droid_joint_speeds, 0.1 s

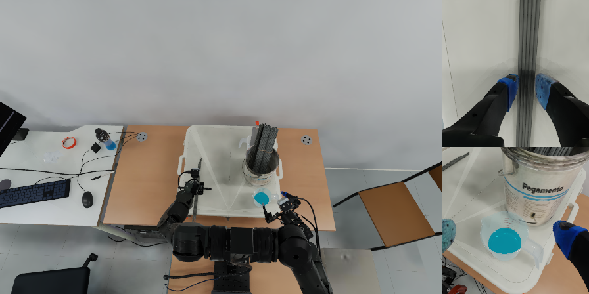R joints -44 30 12 115 16 25 -1, 222 -160 193, 80 45 -40, 52 -85 7, 93. L joints -22 -29 40 61 -46 14 45, 315 204 12, 32 0 -95, -1 -100 0, 17. Camera -81 45 1240, 47 3 -88, 4 -100 -1

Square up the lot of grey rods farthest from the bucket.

[0.00, 0.00, 0.00, 0.00, 0.00, 0.00, 0.00, 0.00, 0.24, -0.10, -0.01, 0.34, 0.01, 0.18, -0.01, 0.87]
